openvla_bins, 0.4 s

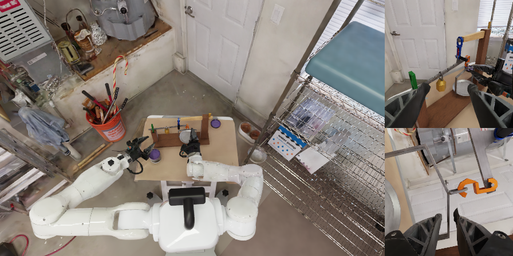R -2 14 1322, -9 -86 50, 24 -50 -83, 15. L -232 76 1153, 60 -48 64, 77 55 -31, 56. Camera 1283, 2 -50 -86

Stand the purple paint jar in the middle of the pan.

132 151 113 125 124 130 44 91 156 114 128 128 126 255
